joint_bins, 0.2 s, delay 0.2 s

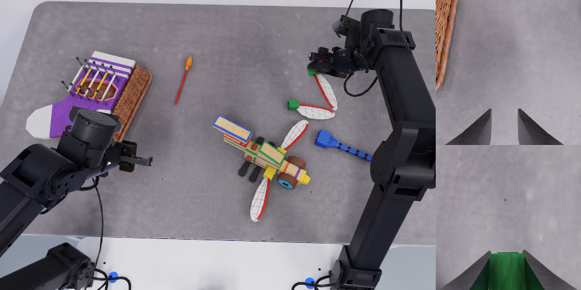R joints -5 121 109 -52 -30 0, 512 -252 129, 39 47 -79, 14 -88 -45, 24. L joints -31 61 57 -52 -7 -16, 250 187 178, 53 -17 -83, -21 -98 7, 18. Camera -12 -14 824, 39 1 -92, 3 -100 0

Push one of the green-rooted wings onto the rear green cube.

147 125 132 134 125 177 25 95 157 141 157 89 82 49
